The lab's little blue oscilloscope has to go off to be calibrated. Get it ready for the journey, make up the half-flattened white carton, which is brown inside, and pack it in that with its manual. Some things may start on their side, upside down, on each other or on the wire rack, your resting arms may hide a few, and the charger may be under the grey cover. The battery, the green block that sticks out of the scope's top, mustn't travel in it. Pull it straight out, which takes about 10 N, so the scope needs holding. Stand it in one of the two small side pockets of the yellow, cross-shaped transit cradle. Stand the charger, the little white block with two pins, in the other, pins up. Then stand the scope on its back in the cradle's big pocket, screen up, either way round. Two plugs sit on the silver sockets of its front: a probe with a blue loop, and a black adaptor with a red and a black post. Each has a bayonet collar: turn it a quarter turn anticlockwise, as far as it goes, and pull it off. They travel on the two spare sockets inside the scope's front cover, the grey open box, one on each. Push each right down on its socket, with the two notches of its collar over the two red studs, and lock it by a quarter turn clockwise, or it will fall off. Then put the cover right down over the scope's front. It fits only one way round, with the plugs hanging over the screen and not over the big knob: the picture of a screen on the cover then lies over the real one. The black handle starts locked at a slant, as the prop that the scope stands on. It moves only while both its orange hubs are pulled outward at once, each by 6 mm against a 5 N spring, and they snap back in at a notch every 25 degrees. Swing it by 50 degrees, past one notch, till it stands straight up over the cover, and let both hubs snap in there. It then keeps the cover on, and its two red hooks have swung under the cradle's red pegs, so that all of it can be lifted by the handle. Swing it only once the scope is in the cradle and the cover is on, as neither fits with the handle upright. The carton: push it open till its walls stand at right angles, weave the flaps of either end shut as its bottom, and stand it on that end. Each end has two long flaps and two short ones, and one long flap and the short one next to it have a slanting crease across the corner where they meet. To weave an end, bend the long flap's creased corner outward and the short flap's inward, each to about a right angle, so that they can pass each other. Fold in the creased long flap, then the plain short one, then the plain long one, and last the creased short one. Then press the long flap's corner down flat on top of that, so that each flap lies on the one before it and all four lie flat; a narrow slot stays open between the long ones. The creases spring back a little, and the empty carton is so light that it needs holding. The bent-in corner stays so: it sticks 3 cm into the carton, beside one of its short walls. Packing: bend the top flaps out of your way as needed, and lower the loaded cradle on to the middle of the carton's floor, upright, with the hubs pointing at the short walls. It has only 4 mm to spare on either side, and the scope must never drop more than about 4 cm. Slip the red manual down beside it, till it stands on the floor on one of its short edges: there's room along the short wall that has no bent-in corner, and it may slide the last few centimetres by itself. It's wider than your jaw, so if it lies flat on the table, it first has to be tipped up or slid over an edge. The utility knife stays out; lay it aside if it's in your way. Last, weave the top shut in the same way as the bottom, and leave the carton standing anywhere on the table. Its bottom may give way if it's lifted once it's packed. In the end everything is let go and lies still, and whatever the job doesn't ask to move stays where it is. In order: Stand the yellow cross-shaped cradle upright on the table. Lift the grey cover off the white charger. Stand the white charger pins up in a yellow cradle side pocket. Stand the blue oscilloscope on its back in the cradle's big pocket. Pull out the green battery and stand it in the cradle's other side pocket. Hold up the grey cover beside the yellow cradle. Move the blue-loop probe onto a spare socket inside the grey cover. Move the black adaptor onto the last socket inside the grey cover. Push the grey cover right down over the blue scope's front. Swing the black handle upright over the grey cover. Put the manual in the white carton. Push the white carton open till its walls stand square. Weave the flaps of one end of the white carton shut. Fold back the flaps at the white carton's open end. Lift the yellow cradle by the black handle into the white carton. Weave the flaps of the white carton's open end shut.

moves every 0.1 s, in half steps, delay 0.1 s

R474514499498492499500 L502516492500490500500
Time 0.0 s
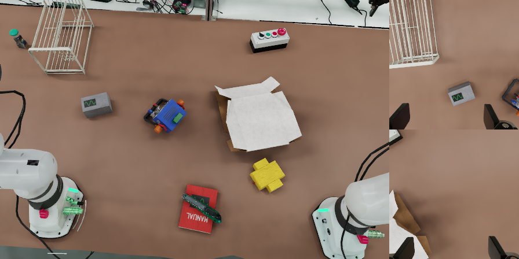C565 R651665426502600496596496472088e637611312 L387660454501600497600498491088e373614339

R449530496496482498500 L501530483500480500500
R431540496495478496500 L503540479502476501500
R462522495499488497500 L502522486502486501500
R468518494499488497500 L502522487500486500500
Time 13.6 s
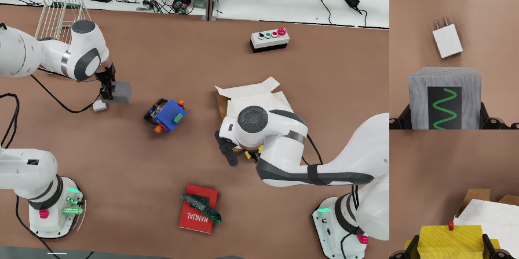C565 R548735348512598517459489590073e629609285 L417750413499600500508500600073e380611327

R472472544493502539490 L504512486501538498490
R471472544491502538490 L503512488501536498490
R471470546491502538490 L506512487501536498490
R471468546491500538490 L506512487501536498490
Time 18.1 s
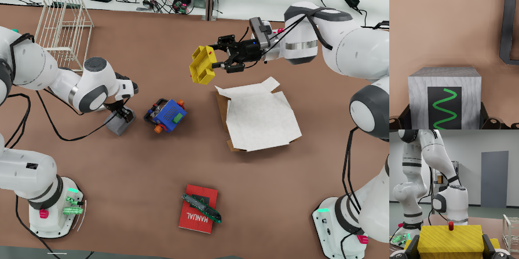C565 R512690410402499480480500598073e608623329 L423771395500600501584500445073e382613336

L498502499501500498515
L498502499500500500509
hold
hold
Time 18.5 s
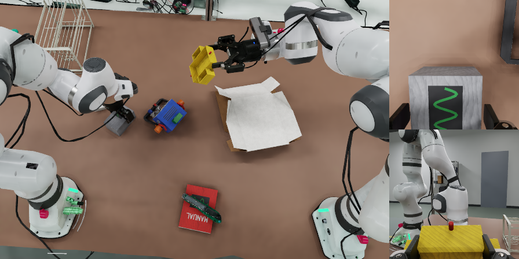C565 R512690410402499480480500598073e608623329 L423771395501600501584500445088e382613336

hold
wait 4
L502458501501502498500
L504414502
L520394500503508493500
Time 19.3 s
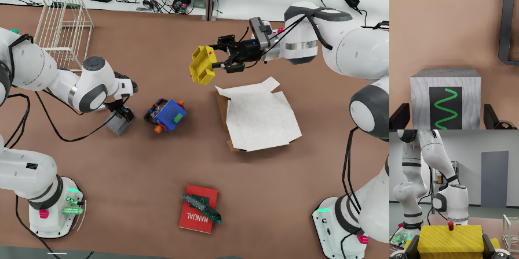C565 R512690410402499480480500598073e608623329 L423767395502600502583499445088e382612332

L535410497504514486500
L553438501505518476500
L555440506507522472500
L561434507509524471500
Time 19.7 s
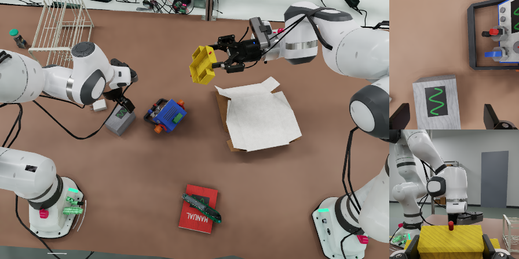C565 R512690410402499480480500598073e608623329 L433747397516598506574492434088e380609312

L563436503508522473500
L561438507510522474500
L563436508511522472500
L561436507513522473500
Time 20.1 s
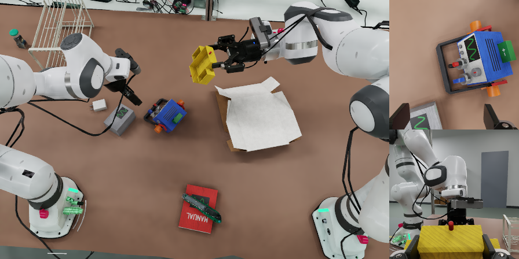C565 R512690410402499480480500598073e608623329 L445735399533594509562485423088e376609307

L559436506515522474500
L561436507515520474500
L561436507515520474500
L560436509517520473500
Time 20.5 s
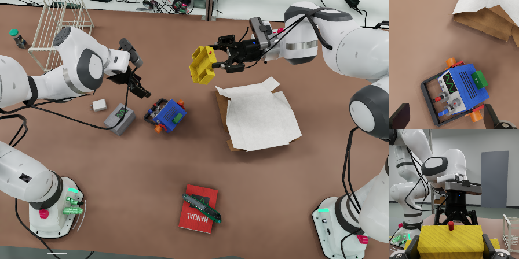C565 R512690410402499480480500598073e608623329 L457722400551585512546484413088e372609304

L562436509519518474500
L563436508521516474500
L563436508521516474500
L560436509521516474500
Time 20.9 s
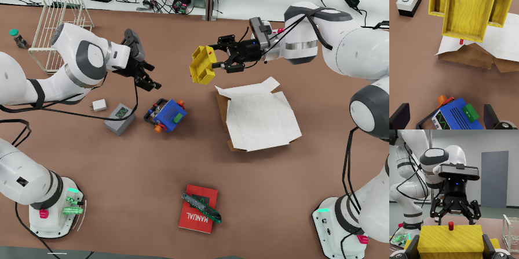C565 R512690410402499480480500598073e608623329 L472707402569570515530491405088e370609305

L558438512521516474500
L547464509515510483500
L530488507506504492500
L516502503504502497500
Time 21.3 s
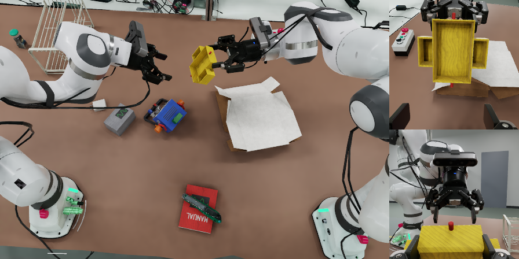C565 R512690410402499480480500598073e608623329 L481698404578560516522498402088e370609307

L516494503
L517496501504502497500
L516500503504502497500
L515498505
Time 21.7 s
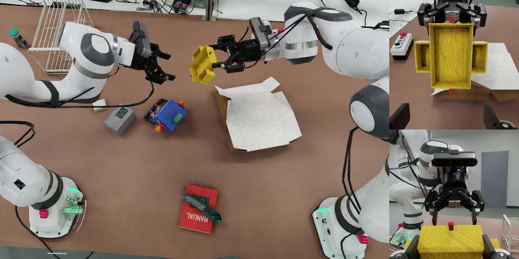C565 R512690410402499480480500598073e608623329 L484698404580558516520499402088e372609309

L510498502502500496500
L504498500
hold
hold
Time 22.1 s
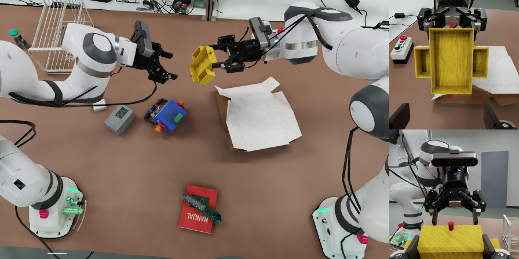C565 R512690410402499480480500598073e608623329 L485698405581557516520500402088e373609310

hold
hold
L525516503503500495500
L550534506505498489500
L543532507503498493500
